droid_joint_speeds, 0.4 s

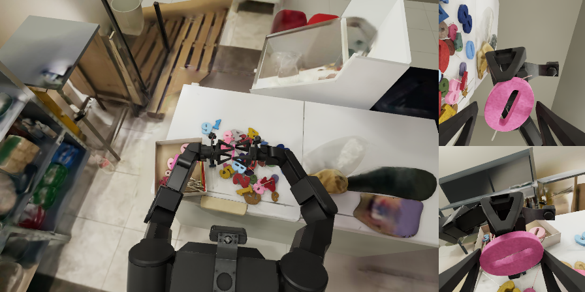R joints -50 24 55 -58 -72 64 16, 492 -20 163, 1 100 -2, 97 -2 -26, 68. L joints 32 -11 -21 80 113 23 -67, 490 -2 160, 6 -100 -1, 11 0 99, 70. Camera 6 22 1140, 46 3 -89, 8 -100 1

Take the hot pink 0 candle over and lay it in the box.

[0.00, 0.00, 0.00, 0.00, 0.00, 0.00, 0.00, 0.38, 0.00, 0.02, -0.01, 0.00, -0.02, 0.01, 0.02, 0.30]
